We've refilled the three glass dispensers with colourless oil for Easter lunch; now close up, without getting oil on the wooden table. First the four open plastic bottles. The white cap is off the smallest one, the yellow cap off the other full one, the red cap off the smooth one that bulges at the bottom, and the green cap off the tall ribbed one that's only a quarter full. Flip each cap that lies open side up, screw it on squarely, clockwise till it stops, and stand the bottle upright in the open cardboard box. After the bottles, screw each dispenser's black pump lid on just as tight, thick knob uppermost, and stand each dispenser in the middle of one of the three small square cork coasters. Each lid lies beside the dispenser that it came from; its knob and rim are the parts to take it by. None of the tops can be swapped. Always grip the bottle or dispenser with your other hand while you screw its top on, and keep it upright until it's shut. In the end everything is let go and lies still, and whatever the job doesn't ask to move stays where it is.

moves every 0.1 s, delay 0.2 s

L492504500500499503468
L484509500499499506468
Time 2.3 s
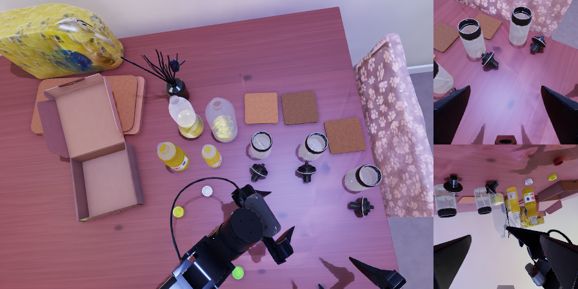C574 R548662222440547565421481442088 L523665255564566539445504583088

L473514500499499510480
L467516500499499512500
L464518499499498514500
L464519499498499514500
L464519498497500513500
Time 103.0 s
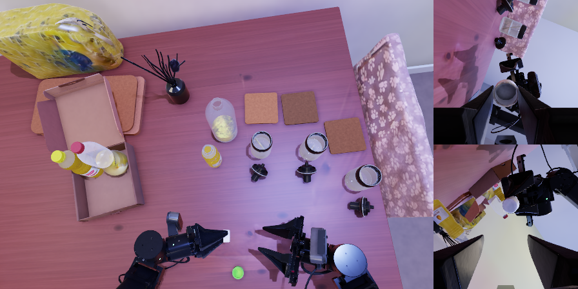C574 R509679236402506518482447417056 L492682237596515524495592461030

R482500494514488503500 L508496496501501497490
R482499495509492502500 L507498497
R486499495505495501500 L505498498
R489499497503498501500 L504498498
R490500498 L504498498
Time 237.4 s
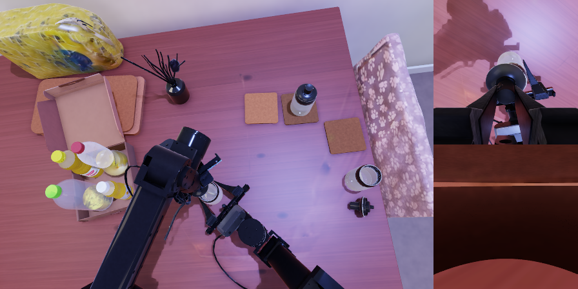C574 R473698268425513564435500424062 L470671267500600500421500439022

L506503498
L505503498
L506503498499502500490
L508503497
L506503498
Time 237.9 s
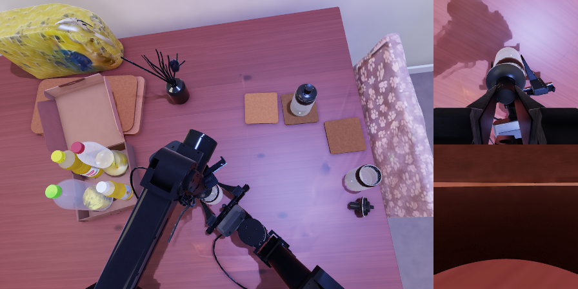C574 R473698268425513564435499424062 L473672266500600500419499442022

L505503499500501500490
L503503499
L502503500
hold
hold
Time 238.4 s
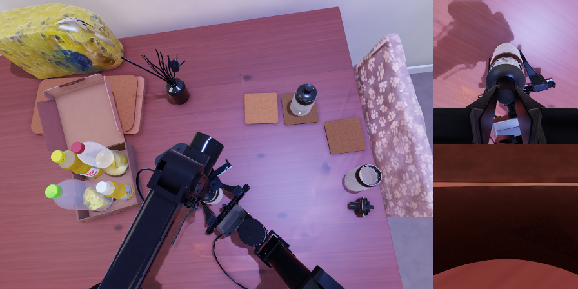C574 R473698268425513564435499424062 L475673265499600499418499443022

hold
L500503501
L499507502
L499510502
L500511501
L501510501
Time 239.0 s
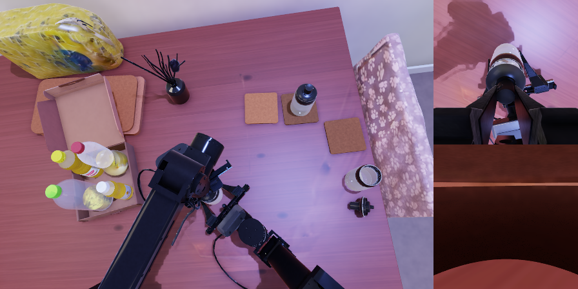C574 R473698268425513564435499424062 L475675265499600499418498443022

L501510501
L501511501
L501508501
L500506501
L500505501
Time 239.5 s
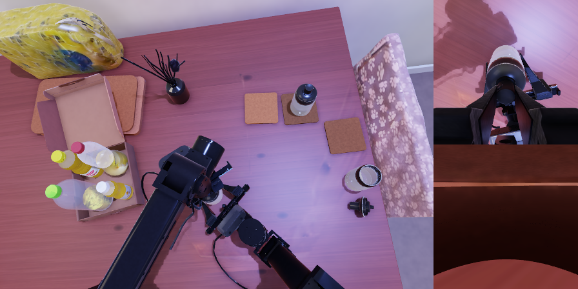C574 R473698268424513564435499424062 L475679265500600499418499443022

L500506501
L500507501499512500490
L500507501499524501490
L500507501499532501490
L500508501499534501490
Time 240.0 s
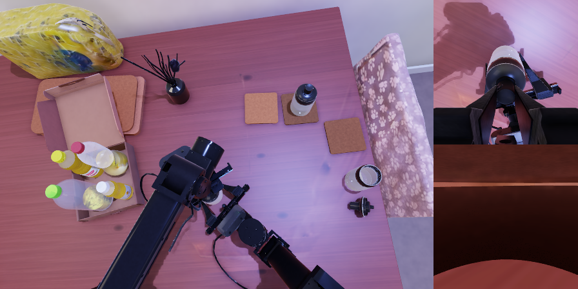C574 R473698268424513564435499424062 L475679265500600500414500450022

L500509501499535501490
L500509501499535501490
L500509501499535501490
L500508501499534501490
L500507501499535501490
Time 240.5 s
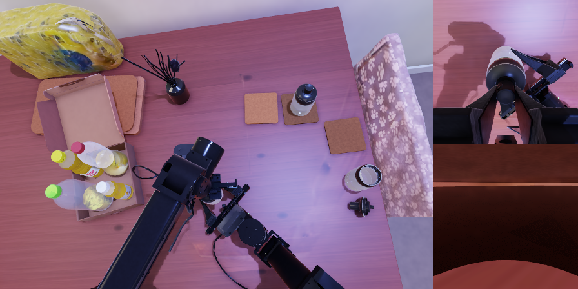C574 R473698268424513564435500424062 L475680266500600500400500498022

L500507501499535501490
L500507501499535501490
L500507500499535501490
L500508500499535501490
L500507500499535501490
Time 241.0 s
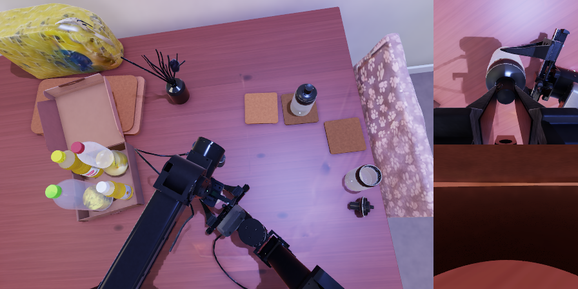C574 R473698268424513564435499424062 L476680266500600501415500552022

L500508500499535501490
L500508500499535501490
L500508500499535501490
L500508500499535502490
L500507500499535502490
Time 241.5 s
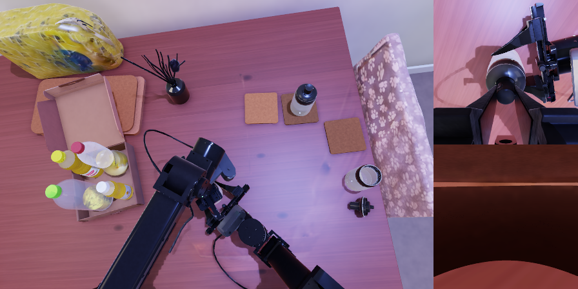C574 R473698268424512564435499424062 L476680266501600501448499585022

L500507500499535502490
L500508500498535501490
L499509500498535501490
L500509500498535501490
L500509500498535501490
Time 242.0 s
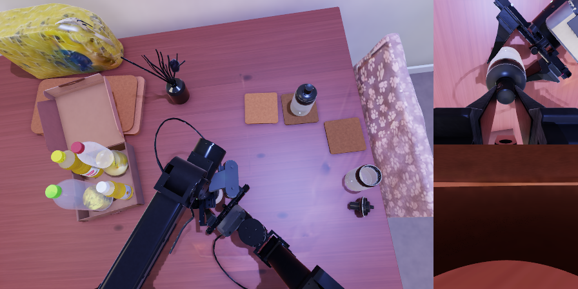C574 R473698268424512564435499424062 L477680266501600502497498600022

L500510500499535501490
L500510500499535501490
L500500500500500500490
L500500500500500500490
hold
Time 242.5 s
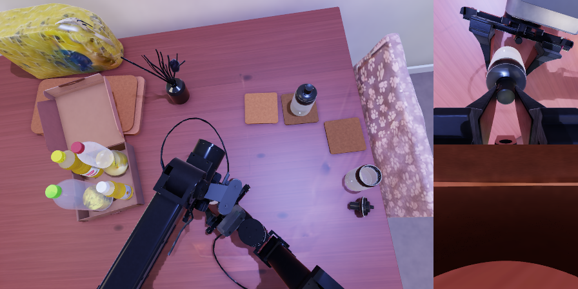C574 R473698268425512565435500424062 L477680266501600503541497591022

L501501501500504500490
hold
hold
L500501500500509500490
L501501500500517500490
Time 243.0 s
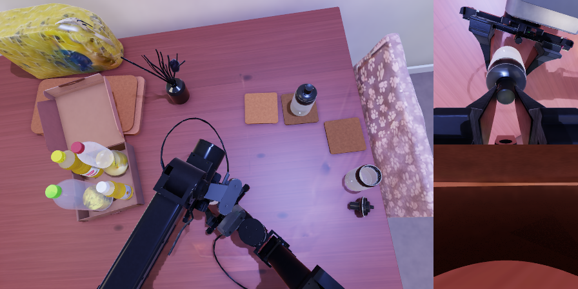C574 R473698268424512564435499424062 L477680266501600502540497592022

L500501500500522500490
R498500499 L500500500500500500490
R498500498 L500500500500500500490
hold
hold
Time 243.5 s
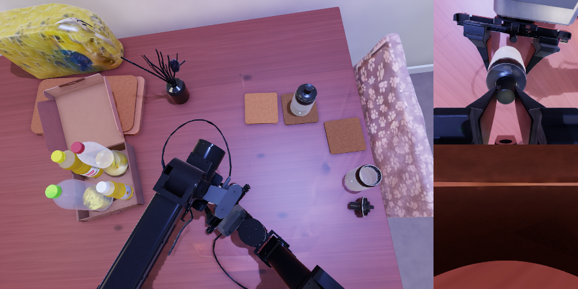C574 R473698268425512565435499424062 L477680266502600503551497586022

hold
L501500501500501499529
L501500501500501499529
L501498500500500499524
L502495497499500499506
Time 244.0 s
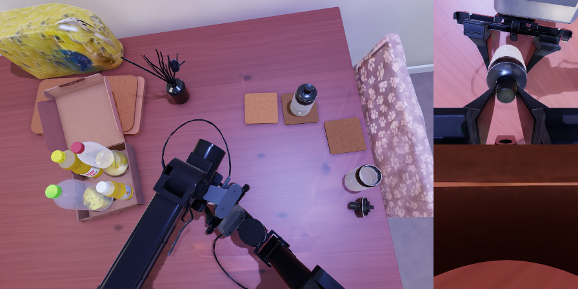C574 R473698268424512564435499424062 L477680267501600504551496586035

L501490497
R500499501 L500486497
R500496500 L489487501498496500500
R500493500 L477491504497492500500
R502489504500501499490 L476496505497492500500
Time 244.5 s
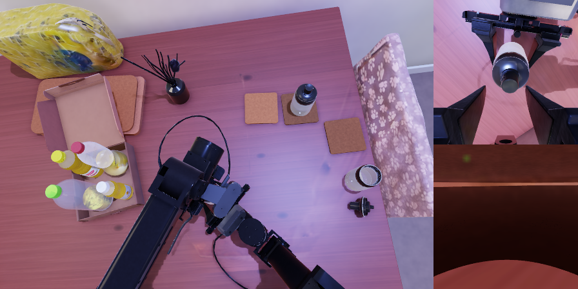C574 R473698268425513564435499424062 L477675268502600506552494585050

R504484508501502500490 L483499503497494500500
R511481520502506501490 L491501500498496500500
R517480530502509501490 L491502500498496499500
R518483531502509501490 L492501501498497499500
R518487531502508501490 L493500501499497499500
